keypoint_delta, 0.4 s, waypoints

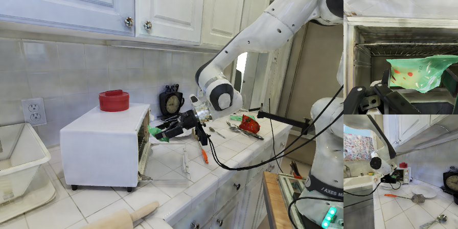R -46 290 686, -91 42 -6, 7 0 -100, 77. Camera 418, 1 29 96, 100 -4 0

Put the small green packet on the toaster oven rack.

R424516498503500460497500539
